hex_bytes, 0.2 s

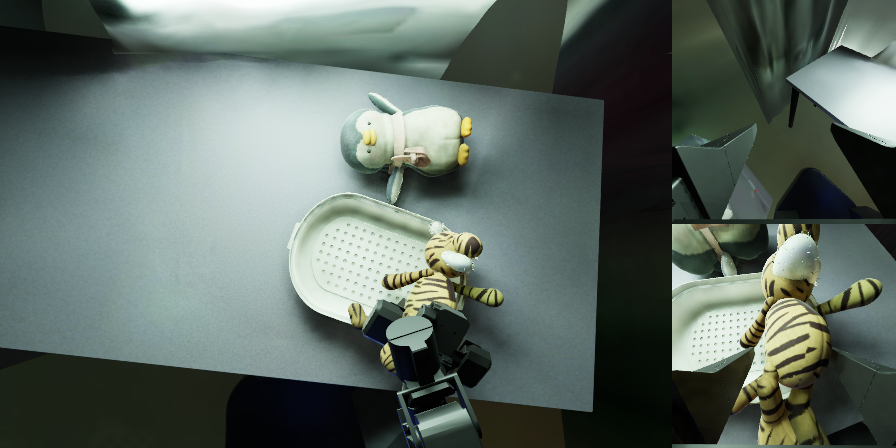R 175 757 -54, 23 83 51, 90 3 -44, 85. L -413 573 -404, -52 64 57, 74 0 68, 86. Camera 852, 4 99 13, 100 -4 0

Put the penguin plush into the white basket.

82E7F065E8397D5816072800800800800800800008
